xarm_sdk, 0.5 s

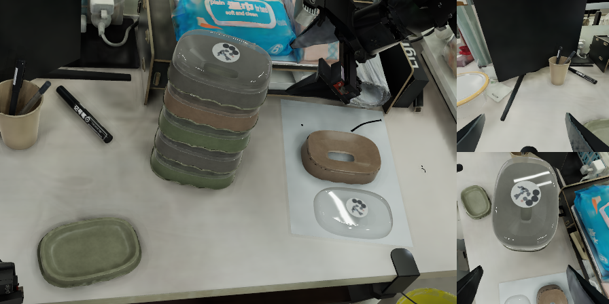R 434 -112 260, 22 58 -79, 95 -30 4, 87. L 244 328 142, 98 12 -13, 12 -99 -4, 88. Camera -105 192 772, 59 -27 -76, -17 -96 21
right.set_servo_cartesian([433.9, -112.2, 259.6, 177.1, -38.2, 74.2])
right.set_gripper_position(842)
left.set_servo_cartesian([243.7, 328.4, 142.5, -162.3, -82.4, -10.7])
left.set_gripper_position(850)

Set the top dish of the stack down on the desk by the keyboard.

right.set_servo_cartesian([430.9, -110.9, 257.4, 178.9, -37.7, 72.6])
right.set_gripper_position(850)
left.set_servo_cartesian([243.7, 328.3, 142.6, -162.3, -82.4, -10.6])
